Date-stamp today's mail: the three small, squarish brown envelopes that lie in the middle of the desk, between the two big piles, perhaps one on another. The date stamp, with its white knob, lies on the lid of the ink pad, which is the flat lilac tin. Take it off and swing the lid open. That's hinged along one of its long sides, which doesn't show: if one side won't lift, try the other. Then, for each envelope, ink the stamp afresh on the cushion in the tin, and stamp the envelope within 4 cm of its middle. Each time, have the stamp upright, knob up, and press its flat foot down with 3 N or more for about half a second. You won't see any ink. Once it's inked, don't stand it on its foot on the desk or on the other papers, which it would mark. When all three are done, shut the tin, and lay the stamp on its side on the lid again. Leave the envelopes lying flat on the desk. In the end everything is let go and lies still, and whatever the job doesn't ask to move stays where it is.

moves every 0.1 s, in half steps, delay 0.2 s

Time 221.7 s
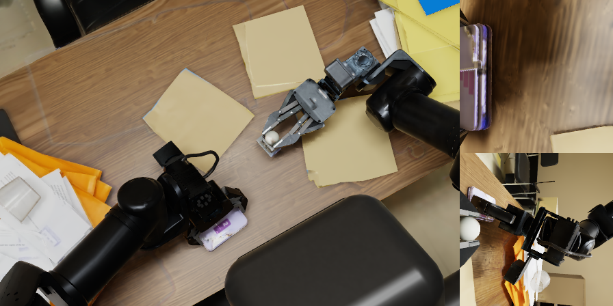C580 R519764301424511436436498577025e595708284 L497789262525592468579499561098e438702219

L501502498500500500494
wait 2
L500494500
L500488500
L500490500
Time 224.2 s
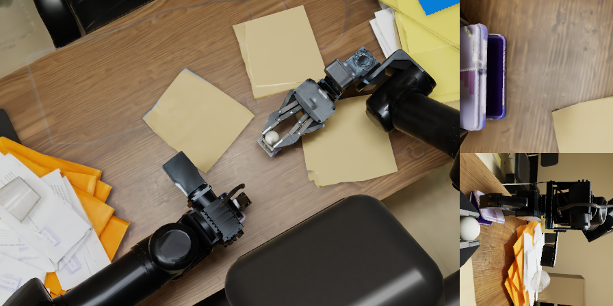C580 R519764301424511436436498577025e595708284 L496783264496600506579500562097e434702209

L512492481532502525490
L516492481532502525504
L516494481532502525500
L514498482534500526500
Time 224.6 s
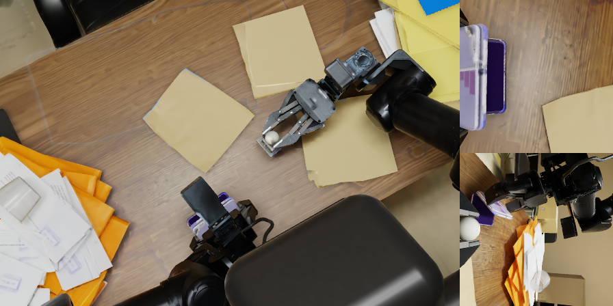C580 R519764301424511436436498577025e595708284 L496780263476592532579499561097e438706204

L513500480532500525500e550534454
L514502480531500527500e559534431
L511504479531498527490
L512506477529498526504
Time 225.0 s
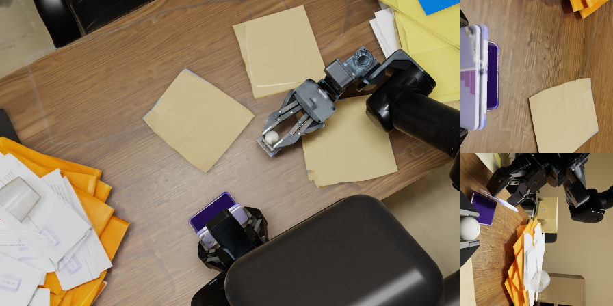C580 R519764301424511436436498577025e595708284 L497777263459572556580498560097e447712197

L509506478531498527500
L510510480532498525500
L508516479529498526500
L506514483521498520500e571510466
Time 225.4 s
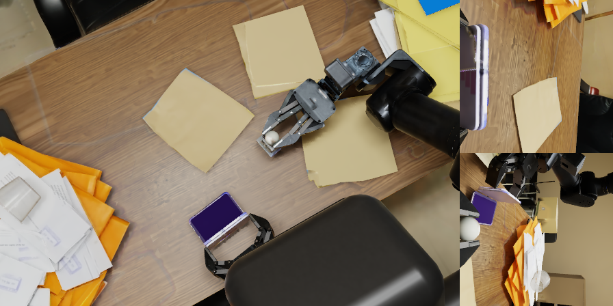C580 R519764301424511436436498577025e595708284 L499776260447546572580498560097e460716187

L505514487513496513500e557506471
L501510489505496507500
L501506494
hold
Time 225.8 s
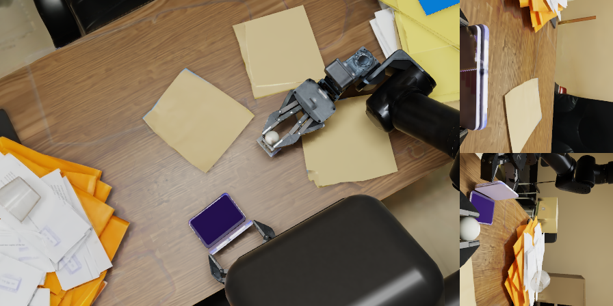C580 R519764301424511436436498577025e595708284 L499778258442530576579500561097e470718183

hold
hold
R491500487 L503502499
R484500474500498500490
R469502442500494500490 L503504499
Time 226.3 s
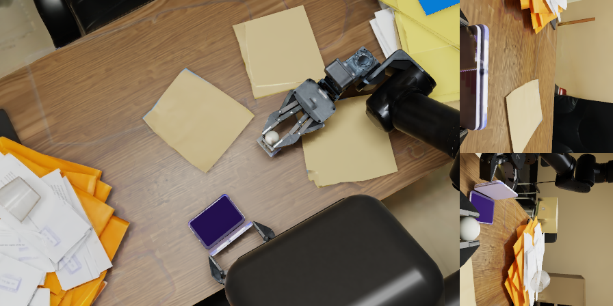C580 R518763300423511437436498577025e596709283 L499778258442530576579500561097e472718182

R456502419 L500504500e520496470
R442500394497494501490 L500504500e526496462
R439502382497492501490 L496508491
R439500386497492501490 L500504496
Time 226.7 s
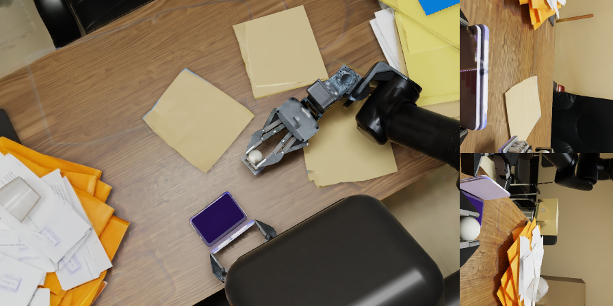C580 R508764286425511435434497575025e597710279 L500779259443530576580500560097e474718180

R442498397497494501490
R464520430 Le520494474
R480540456497496501490 Le525494468
R494548481 L496504491
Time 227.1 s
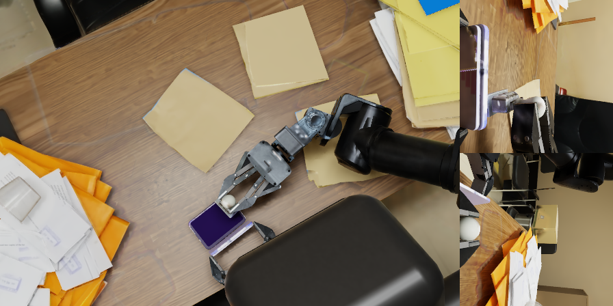C580 R497765268427510432431497573025e595713274 L500779259443529577580499559097e476717177

R494542495
R500532500
R503520499 Le518494478
R504514500 Le518494478
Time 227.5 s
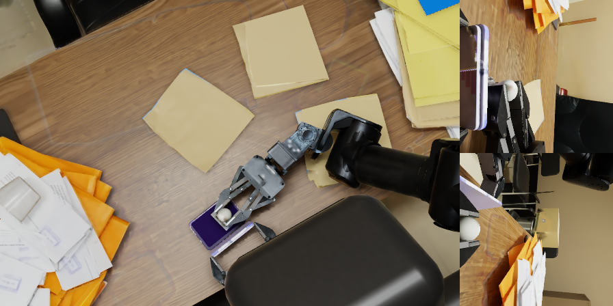C580 R496773265428510431430498572025e586715271 L499779258442530575579500561097e478717174

R507514499
R507514499
R509512500
R509512500
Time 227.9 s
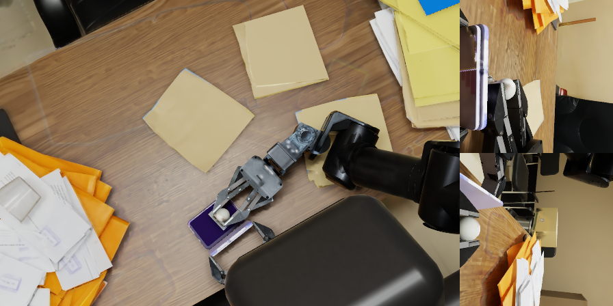C580 R496773265428509431431496572025e583715271 L499779258442530575579500561097e480716173

R509512500
R509512500
R509512500
R509512500
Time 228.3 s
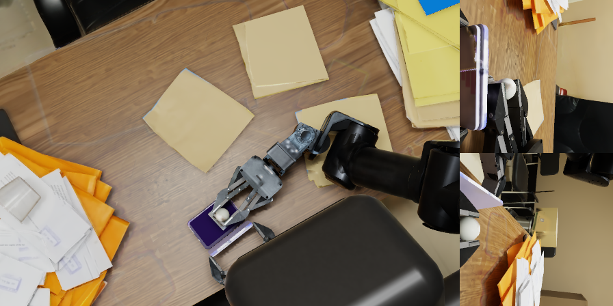C580 R496773265428509431431497572025e584715271 L499779258442530576579500561097e480716172

R509512500
R506498501 L502502501
R504484502
R505458503501502498490
R503438504 L496504498
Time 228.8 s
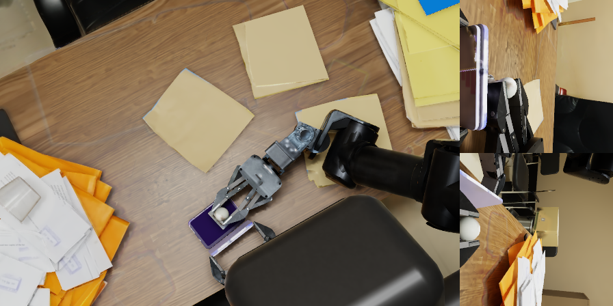C580 R496772266428510431431498572025e588715272 L500779258442530576579500561097e481716172

R499456533502514501490 L498504499e510496489
R490478564502528501490 Le511496488
R481496600500542500490 L497502496
R471500624500552500490
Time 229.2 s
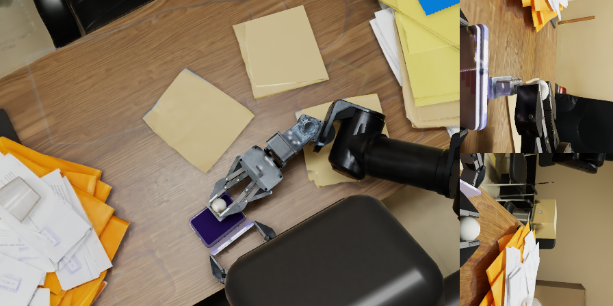C580 R494763273421511440439498579025e596713273 L500779258442530576579499561097e481716172

R468504634498556499490
R469504632500554500490
R472506616500548500490
R475504602499540502490
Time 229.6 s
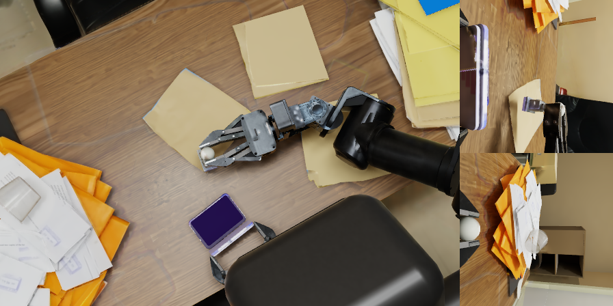C580 R487764300404511475475498597025e595713273 L500779258442530576579500561097e482716171

R482524563499524502490
R490544533500514500490
R495548511500506500490 Le509496491
R496538504 Le509496491
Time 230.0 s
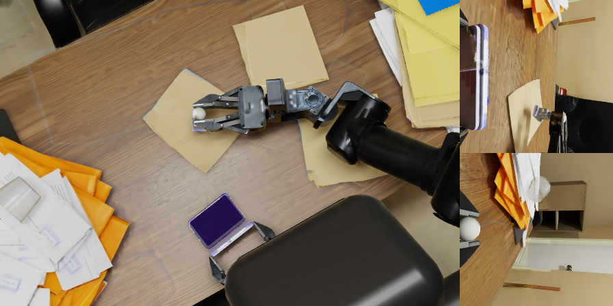C580 R484769314401510495495498600025e586714273 L499779258442530576579500561097e482716171

R498526504
R502518501
R504514500
R504512500e504500502
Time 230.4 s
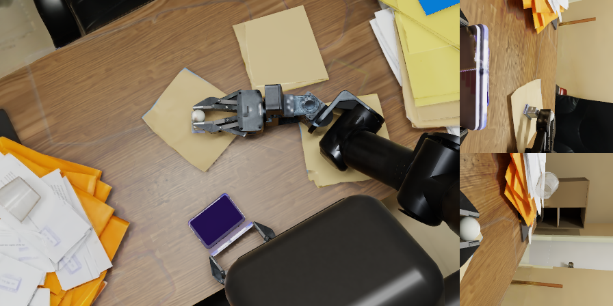C580 R483773314400508495495496600025e576714274 L500779258442530576579500561097e483716170

R507512499
R507514499
R507514499
R507512499e513502497
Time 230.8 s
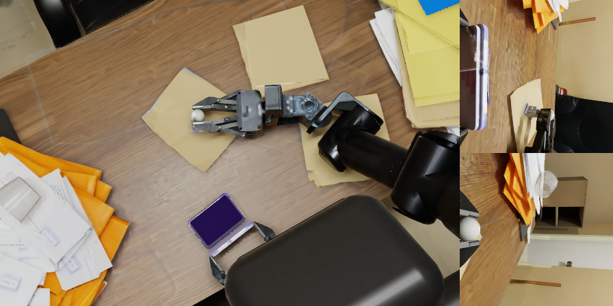C580 R483773315400508495495497600025e574714275 L499779258442530576579500561097e483716170

R507512499e515502497
R508512497
R510512498
R508512497
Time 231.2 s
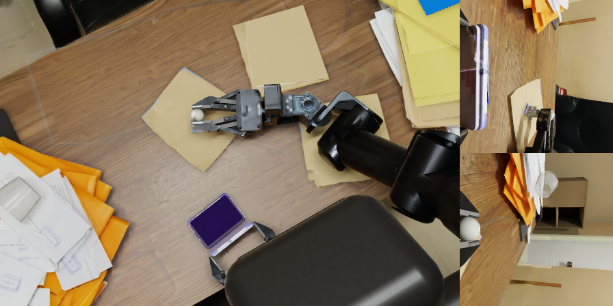C580 R483773315400508495495497600025e575714275 L499779258442530576579500561097e483715170

R504500500
R504486502
R506458496
R504434488500496500490
R512448454502482501490
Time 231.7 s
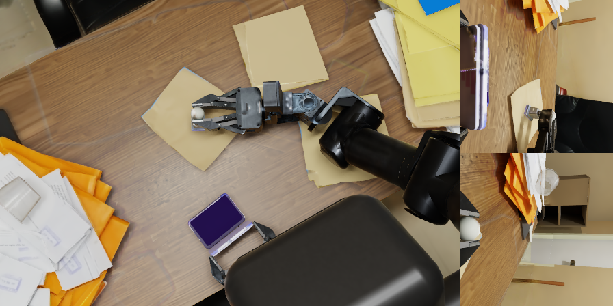C580 R483771316401511496496498600025e582714274 L499779258442530576579500561097e483715170

R520472429502472501490
R529492398500460500490
R533496378500450500490
R536500368500448500490
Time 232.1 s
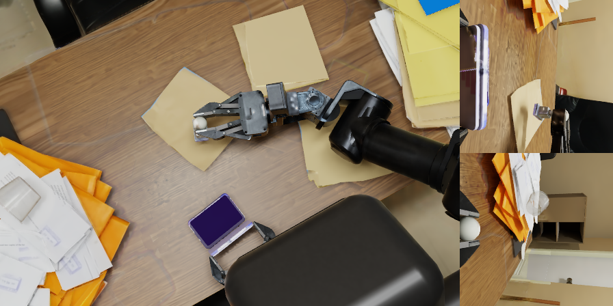C580 R486763303403511477477498597025e594713274 L499779258442530576579500561097e483715170

R535496365499446502490
R531498377499450502490
R528498391500456500490
R517516430502472501490
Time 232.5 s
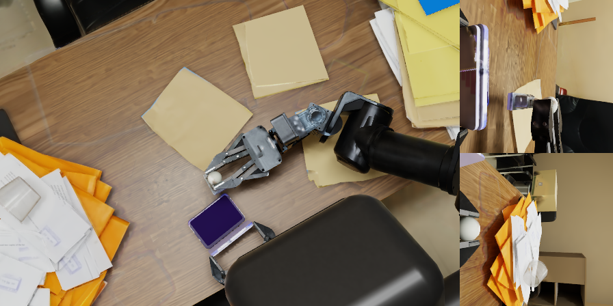C580 R494764276419511442442499581025e596713274 L499779258442530576579500561097e483715170

R508534462501484503490
R500542482499494502490
R494538495
R496528498
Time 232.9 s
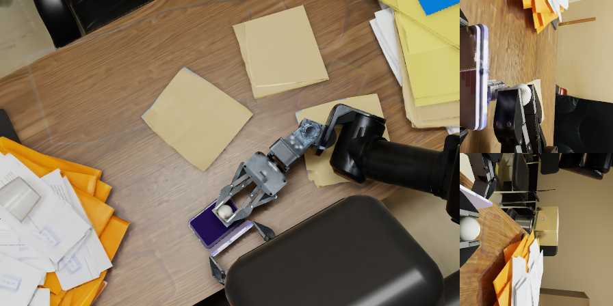C580 R497770266428510432431498572025e591714273 L499779258442530576579500561097e483715170

R498518499
R502512501
R503510499
R504510500
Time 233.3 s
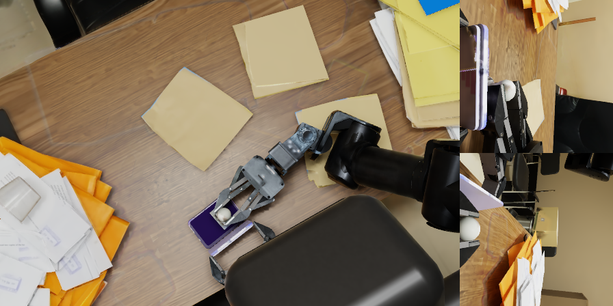C580 R496773265428509431431496572025e585715272 L499780258442530576579500561097e483715170

R504510500
R504510500
R507510499
R507510499
R507510499
R507510499
R507510499
R504496500
R502482501
R505456503
R504434504502502501490
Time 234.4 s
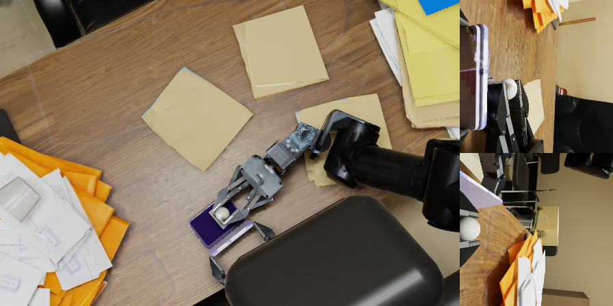C580 R496772266428510432431498573025e588714272 L499780258442530576579500561097e483715170

R516450535502520501490
R527474561499534502490
R542496593500550500490
R547498616500562500490
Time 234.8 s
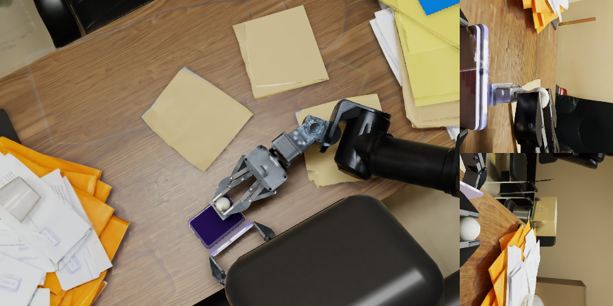C580 R498763273419510442442498581025e601711273 L499780258442530576579500561097e483715170

R553502626500566500490
R551500625500568500490
R551500625500568500490
R552500623500566500490
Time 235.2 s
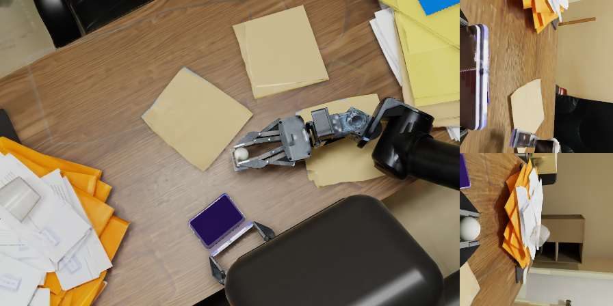C580 R507763300401511488487497599025e612709268 L499780258442530576579500561097e483715170

R551500625500566500490e508506457
R548498626499568502490e494512459
R547494625498568504490
R544494621499564502490
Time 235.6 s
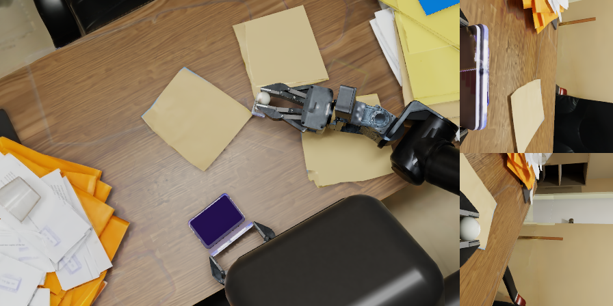C580 R518764328408511537537497593025e614709262 L499780258442530576579500561097e483715170

R534496600501552503490
R522502576503540504490
R512526547502524501490
R501542521501510503490
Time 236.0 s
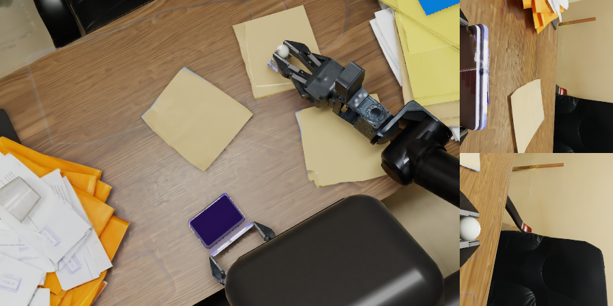C580 R526766349430511570570497571025e609712259 L499780258442530576579500561097e483715170

R498540508
R494528504
R496516500
R498516495
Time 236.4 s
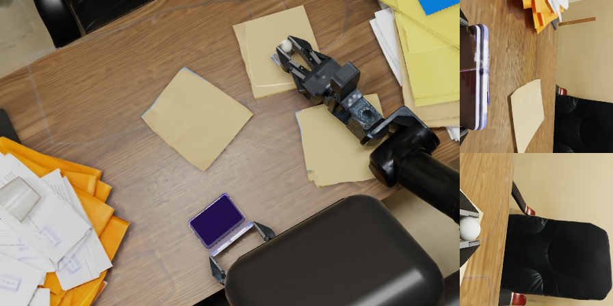C580 R527773352433510573574498568025e600715261 L499780258442530576579500561097e483715170

R499514493
R499514493
R499514493
R499514493
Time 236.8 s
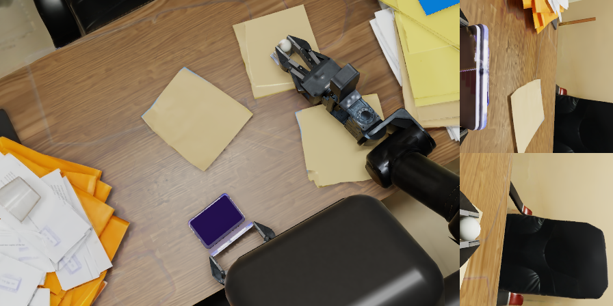C580 R527774352433508574574498568025e598716262 L499780258442530576579500561097e483715170

R500514491
R500514491
R500514491
R500514491
R500514491
R500514491
R497502496
R496490500
R497462496
R499436493500496500490
R491444469502482501490
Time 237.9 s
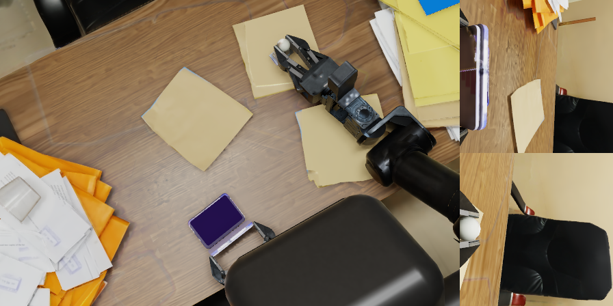C580 R526771352433511574574498567025e602714261 L499780258442530576579500561097e483715170

R484464447502472501490
R471486411500456500490
R460494385500442500490
R459500374500436500490
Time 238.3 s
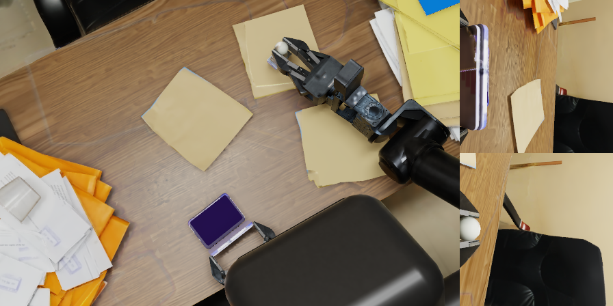C580 R522763342419510558558498581025e611711260 L499780258442530576579500561097e483715170

R455498372502434501490
R454496374502434501490
R453494375502434501490
R453494375502432501490
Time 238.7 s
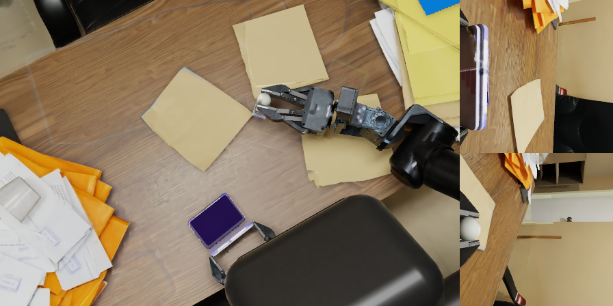C580 R513764314401511513513499599025e614709263 L499780258442530576579500561097e483715170

R453494375502432501490
R452492379502434501490e456514520
R449490375501434503490e443520516
R451490392500444504490
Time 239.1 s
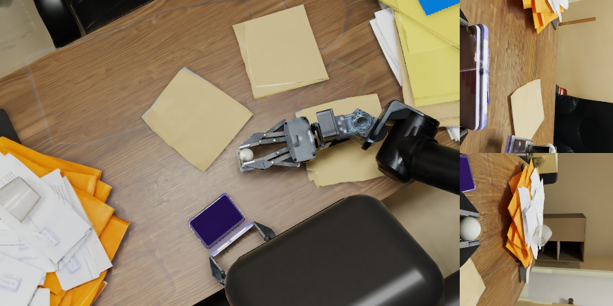C580 R505765286408512463463499593025e609710268 L499780258442530576579500561097e483715170

R458494407501450503490
R470516440501466503490
R478532469501482503490
R488542487500494500490
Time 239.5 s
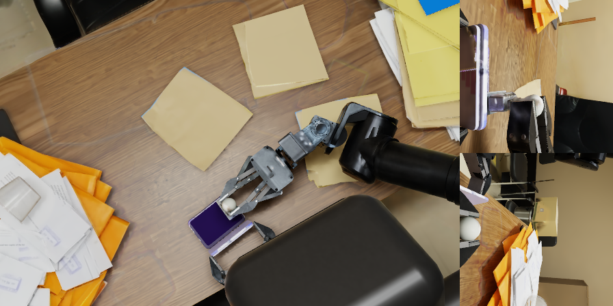C580 R498765267426510433433498574025e597713270 L499780258442530576579500561097e483715170

R493536496
R498526499
R499518497
R501512498
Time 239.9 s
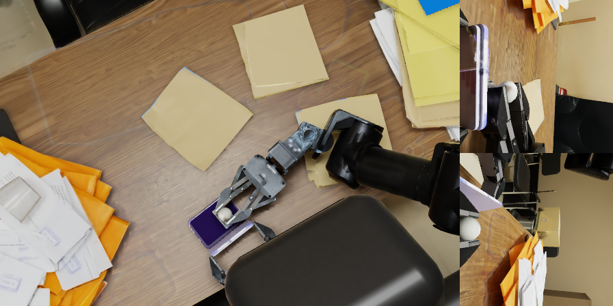C580 R497773265428510431431498572025e587715270 L499780258442530576579500561097e483715170

R504510500
R507510499
R507510499
R507510499
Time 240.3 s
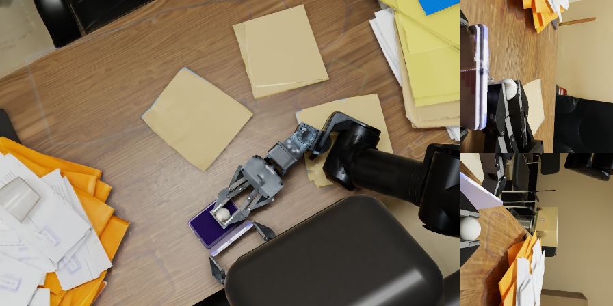C580 R496773265428509432431496572025e586715270 L499780258442530576579500561097e483715170

R507510499
R507510499
R507510499
R507510499
R507510499
R503498499
R500484500
R506458501
R509436500501502503490
R533450515501514503490
R556472526500526500490
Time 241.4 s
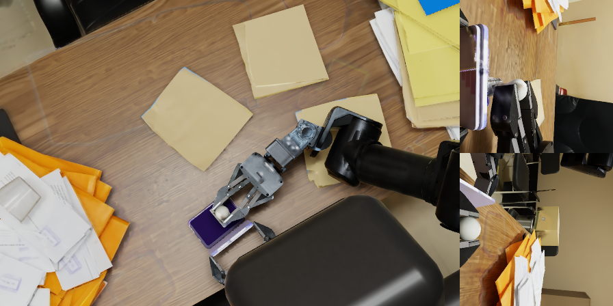C580 R496766266427511432432498573025e595714270 L499780258442530576579500561097e483715170

R589494545499540497490
R607500554500550500490
R620506559498556499490
R623506558498556499490
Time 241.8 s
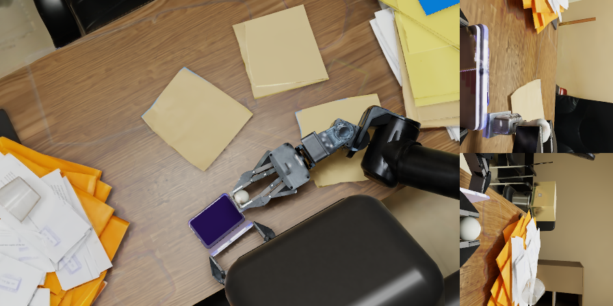C580 R510762277411510456455497589025e613708266 L499780258442530576579500561097e483715170

R623504558499556497490
R623506558499556497490
R621504557498556499490e542470439
R620506559496556498490e532476438
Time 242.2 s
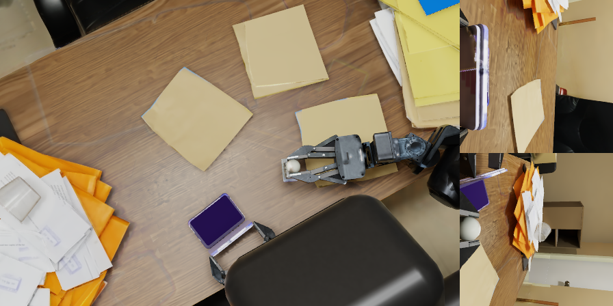C580 R534763291401510497496497600025e628701256 L499780258442530576579500561097e483715170

R604504551498550499490
R587506542500542500490
R553526524500526500490
R526544511500514500490
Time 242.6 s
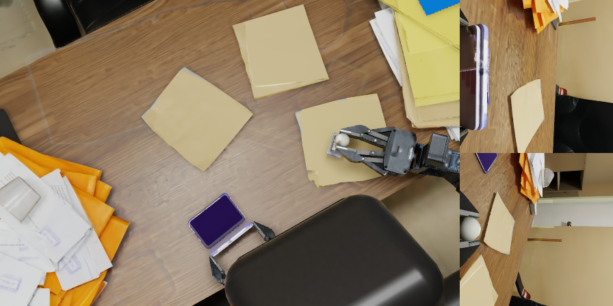C580 R556764303406510532532497595025e631699248 L499780258442530576579500561097e483715170

R506542510499506502490
R496534507
R495522502
R495516497
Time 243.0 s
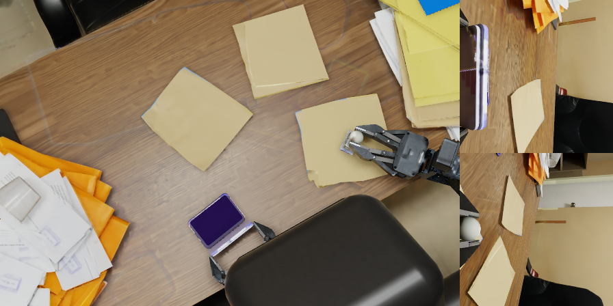C580 R560773304408511537537498593025e626703246 L499780258442530576579500561097e483715170

R496510498
R496510498
R498510495
R498510495
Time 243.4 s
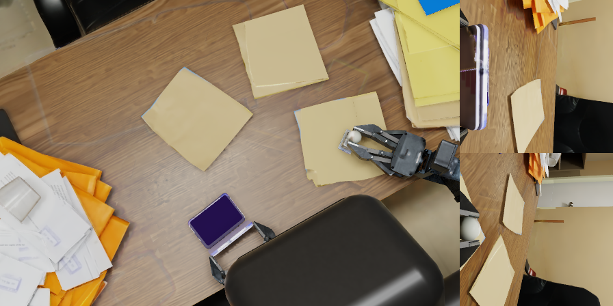C580 R560773305408509538538497593025e622706246 L499780258442530576579500561097e483715170

R498508495
R498508495
R500508496
R501510494
R501510494
R500508496
R499496497 L499496502494500495500
R497482501 L498494504488500489500
R499454497 L494490504476500481500
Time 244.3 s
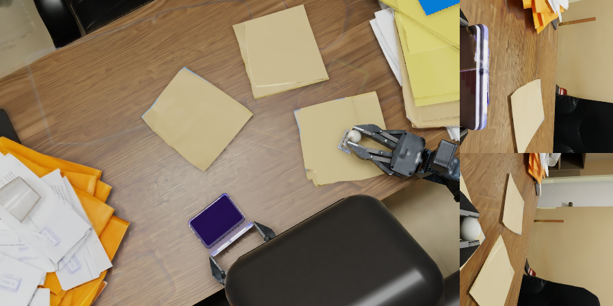C580 R559773305408510538538498592025e624704246 L500780259442532575579500561097e482715169

R499430497 L493486505468500475500
R490442488500496491490 L492486507465500471500
R480460483497494483490 L492490512466500469500
R474474480497492480490 L490492515468500470500
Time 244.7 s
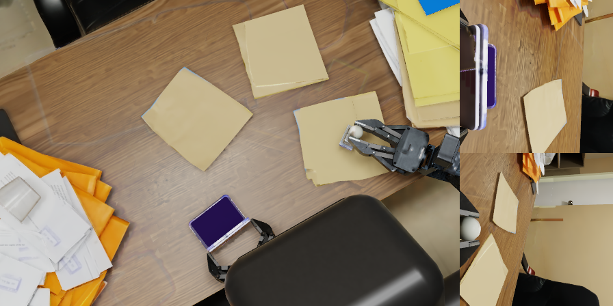C580 R558765305409514538538497592025e634696246 L499780259450559564580501561097e476713165

R471486481497492480490 L486492518469498473500e489502508
R469492482497494480490 L484494519468498475500e499506515
R481490488498496490490e514480503 L487494513483498485500e491506518
R480490487498496490490 L485494517483498485500
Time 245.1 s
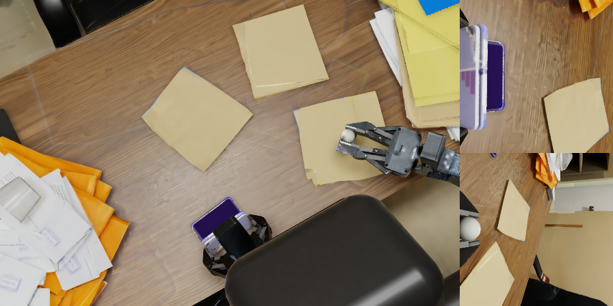C580 R553763302411530534534494594025e642686248 L499781259467584544580500560097e472713166

R475498487497496483490 L494504508470500476500
R465490485497492483490 L484498523468498475500
R467492485498494481490 L483502520468496475500
R465490485497494480490 L483506520466496474500
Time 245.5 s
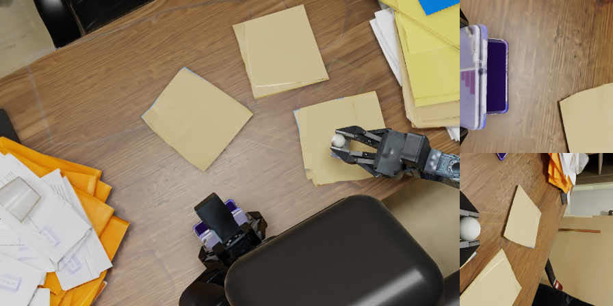C580 R549763300414540531531493595025e645681251 L499782259482595525580499560097e471715173

R465490485497492480490 L486510515465498476500
R464488486498492481490 L485510517465498476500
R463488485497494483490 L489512512464498473500
R461488485497494483490 L476516512466502478500
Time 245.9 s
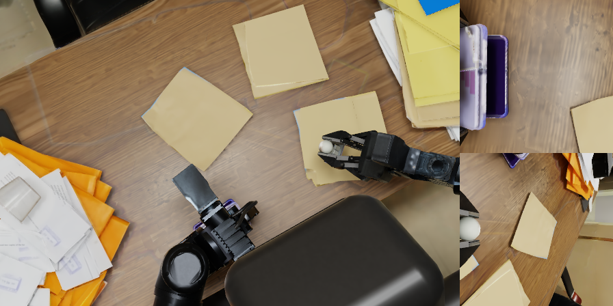C580 R543764297421556526526490596025e646679256 L500784260505600497579498561097e466717187

R460490486497494483490 L476516512469504482500
R459488488497494483490 L488512510468500479500e460478583
R459486488497494483490 L489510508479500489500e468480562
R456484489499494484490 L487512509492502498500
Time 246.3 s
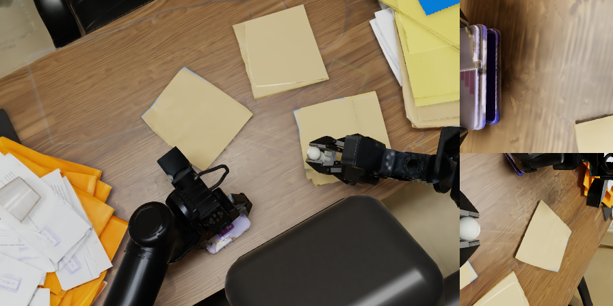C580 R538765294431569522520490597025e644681260 L499787260524593472579498561097e454714202

R455486491499494484490 L494508504
R454486490497494485490 L496502503
R453484492498494486490 L499500502500500500514e473484518
R453484492498494486490 L499500502500500500510e467480521
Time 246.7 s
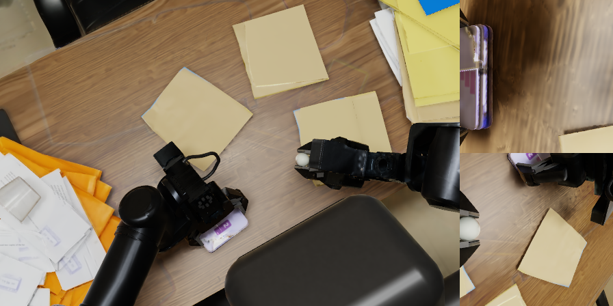C580 R533766291442580517515490598025e638689263 L497788261525592468580500560097e450712209

R452486489499494484490 L489484504500502504508
R451486491499494484490 L496468504
R451484491498494486490 L491452495506500501500
R453486492498494486490 L478440486511500505500e433466477
